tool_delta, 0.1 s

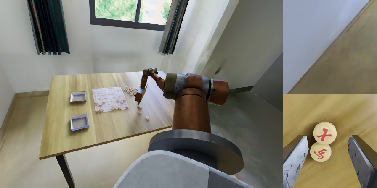R 112 735 830, 0 100 0, 29 0 96, 33. L -659 851 -234, -58 76 29, 46 1 89, 84. Base. Head -62 45. Camera 778, 11 61 78, 98 -17 0

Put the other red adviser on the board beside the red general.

R499498507500500500499 L500500500500500500499
